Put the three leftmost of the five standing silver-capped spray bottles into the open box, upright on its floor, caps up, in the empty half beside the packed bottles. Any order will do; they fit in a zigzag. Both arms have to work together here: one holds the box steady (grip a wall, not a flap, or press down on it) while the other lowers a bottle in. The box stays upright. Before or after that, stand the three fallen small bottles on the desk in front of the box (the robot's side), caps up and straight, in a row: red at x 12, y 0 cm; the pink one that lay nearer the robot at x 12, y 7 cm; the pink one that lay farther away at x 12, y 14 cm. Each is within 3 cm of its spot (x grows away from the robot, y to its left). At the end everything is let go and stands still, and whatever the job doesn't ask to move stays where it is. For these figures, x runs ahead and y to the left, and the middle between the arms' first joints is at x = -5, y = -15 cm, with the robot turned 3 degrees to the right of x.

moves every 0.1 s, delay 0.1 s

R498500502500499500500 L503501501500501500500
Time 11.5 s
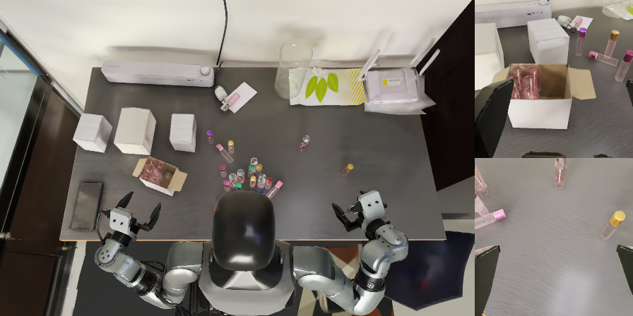C570 R578719299468559574592503538082e578715235 L439720297536523590593498464082e456730235

R496500503501498500500 L506502503499503500500
R485501510503492501483 L519506509497509499495
R475502517505487502484 L531510515495514499495e492494496
R461503526506481503470e503504514 L545515520494519500482e490494498
R453504529507479503478e504504518 L556516521494523501484
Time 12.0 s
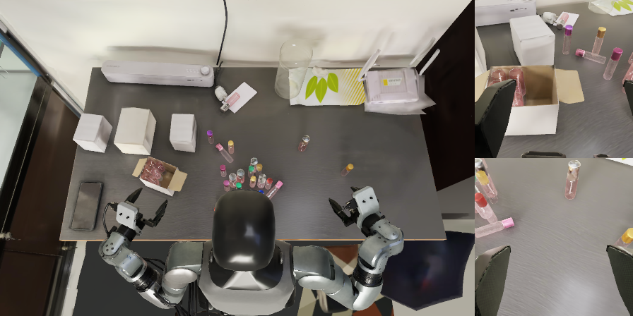C570 R573719303459554573588503547062e578717239 L446722301546526585589495454075e455730236

R446504531507478504466 L563516522496524502476
R444504531507479505477 L564518521495523504483
R443505530505480505470 L565520519495522507479
R442506528504481504481 L566521518496521508487
R441505528504483504485 L565520515497520509493
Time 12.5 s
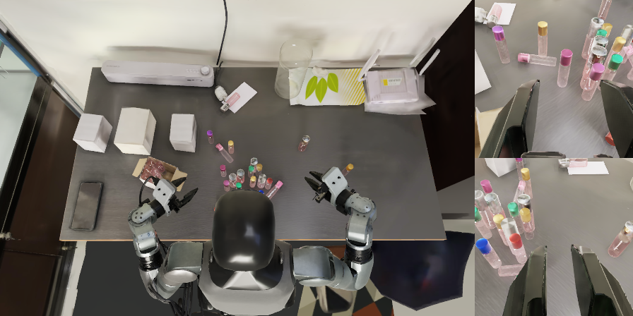C570 R553719315438544564572501569016e578720249 L469728310568533566571494430043e451730241

R441506527504484504500 L564520513498518509500
R448505523503487503500 L552519510498514509500
R454505520502489502500 L542519508498510507500
R470503513501493501500 L524515505499505504500
R482502508501496501500 L513510503
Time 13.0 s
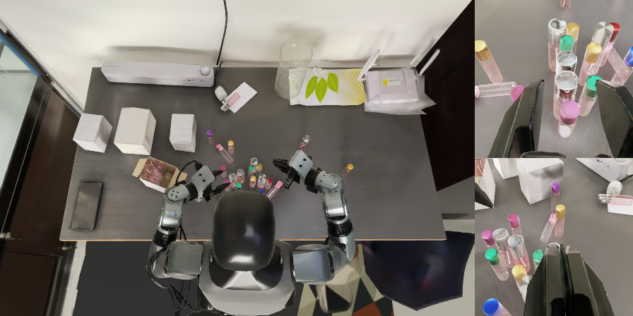C570 R527721327421536550554502584000e572723266 L495736317578543545551499414037e450732256

R492500503 L505504502e498499501
R495497502 L502500502e497498502
R497496501 L501498501
R498495501 L502498501
R498495501 L501498501
